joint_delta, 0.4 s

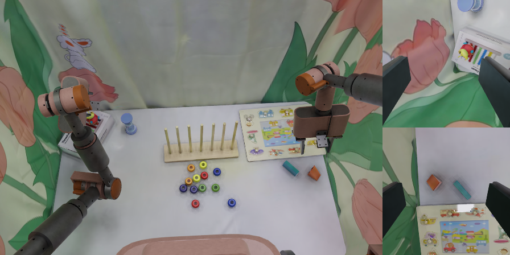R joints 41 87 -66 -85 -22 -69 31, 404 -379 220, -29 -10 -95, 2 99 -11, 70. L joints -139 -108 -91 114 -157 129 110, 545 311 314, 54 0 -84, -83 16 -53, 58. Camera -8 -2 1171, 47 0 -88, -4 -100 -2

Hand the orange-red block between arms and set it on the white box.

R398504521506381524305488 L478500550558498531380501
